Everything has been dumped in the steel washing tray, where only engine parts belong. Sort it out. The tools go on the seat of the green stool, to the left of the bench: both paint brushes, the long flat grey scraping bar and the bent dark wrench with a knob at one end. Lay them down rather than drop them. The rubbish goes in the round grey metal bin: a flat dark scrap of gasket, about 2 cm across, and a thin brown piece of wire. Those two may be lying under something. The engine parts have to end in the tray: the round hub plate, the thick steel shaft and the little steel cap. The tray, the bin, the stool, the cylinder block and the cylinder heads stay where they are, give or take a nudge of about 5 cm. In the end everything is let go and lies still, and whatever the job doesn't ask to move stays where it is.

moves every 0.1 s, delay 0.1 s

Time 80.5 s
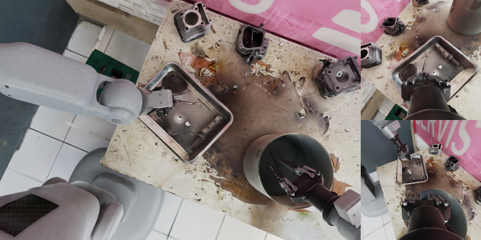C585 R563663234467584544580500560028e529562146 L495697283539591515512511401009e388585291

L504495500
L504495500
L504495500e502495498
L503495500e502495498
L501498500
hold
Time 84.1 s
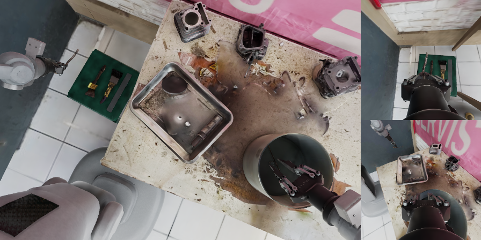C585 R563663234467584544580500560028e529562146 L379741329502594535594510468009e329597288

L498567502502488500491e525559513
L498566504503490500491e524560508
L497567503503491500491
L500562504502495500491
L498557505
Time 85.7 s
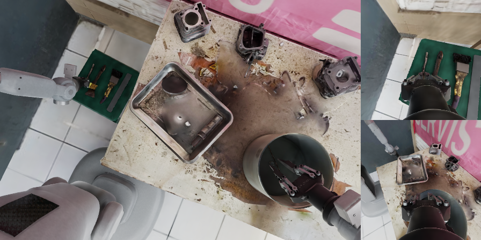C585 R563663234467584544580500560028e529562146 L379791330496593538598511483010e352637292

L499500501500500500512
hold
hold
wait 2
L500487500
L500474500
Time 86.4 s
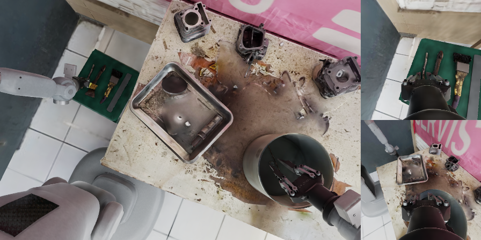C585 R563663234467584544580500560028e529562146 L379790330496593538598511483021e352635292

L501459500
L500453496
L501450496
L501452494
L501462494
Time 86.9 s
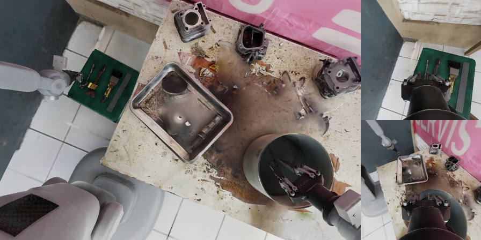C585 R563663234467584544580500560028e529562146 L379768331496592538598511484021e345618295

L501470495
L499485496
L500495498
L499501497
hold
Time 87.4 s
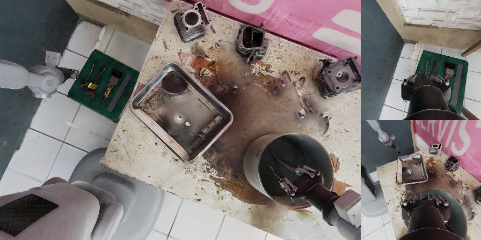C585 R563663234467584544580500560028e529562146 L379758330496592538598511483021e340609294

hold
hold
hold
hold
hold
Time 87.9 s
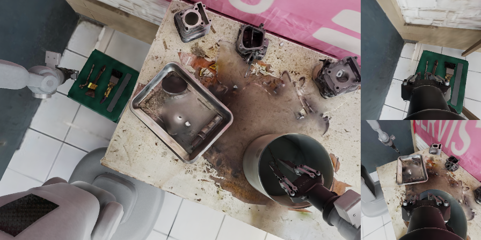C585 R563663234467584544580500560028e529562146 L379758330496593538598511483021e340609294

hold
hold
hold
hold
hold
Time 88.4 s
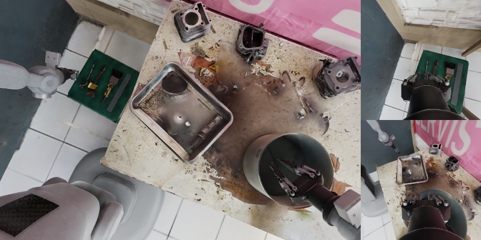C585 R563663234467584544580500560028e529562146 L379758330496593538598511483021e340609294

hold
hold
hold
hold
hold
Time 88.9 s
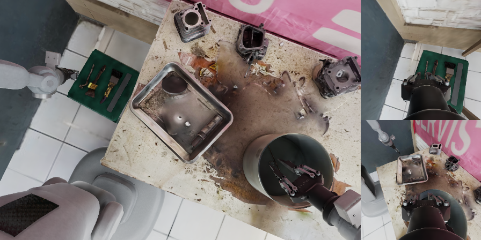C585 R563663234467584544580500560028e529562146 L379758330496593538598511483021e340609294

done
